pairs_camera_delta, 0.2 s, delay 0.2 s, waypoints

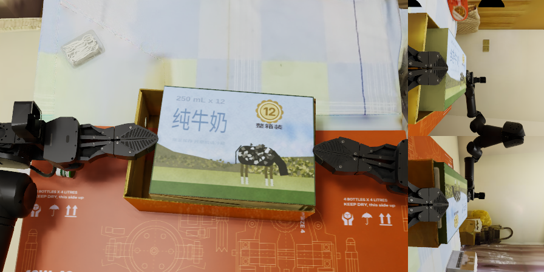R 195 28 725, -98 -17 10, 20 -93 32, 0. L -90 8 739, 100 -4 1, 4 94 -34, 0. Camera 845, -2 -31 -95

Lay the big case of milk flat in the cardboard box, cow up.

R: position x=-9 y=-3 z=-12 rotation rx=+1.4 ry=-2.2 rz=-1.4 | L: position x=+9 y=+0 z=-13 rotation rx=+1.1 ry=+2.3 rz=+0.7
